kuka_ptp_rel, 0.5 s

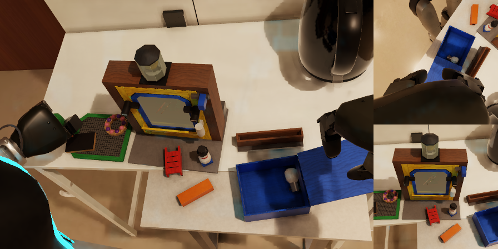R joints -10 -90 9 13 7 -36 29, 253 -268 188, -25 26 -93, 75 66 -2, 26, tips -30 66 127, -26 99 122, -56 44 54. L joints -44 83 -94 0 49 26 42, 308 278 81, 59 37 -72, 52 -85 -1, 25, tips 7 69 130, 3 101 134, 43 41 59. Camera 22 -196 708, 44 27 -86, 21 -96 -20

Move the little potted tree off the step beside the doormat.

R: GRIP(33.7)
L: PTP_REL {A1 1.38, A2 -4.08, A3 0.60, A4 17.24, A5 -5.58, A6 -8.07, A7 8.69}
L: GRIP(0.0)
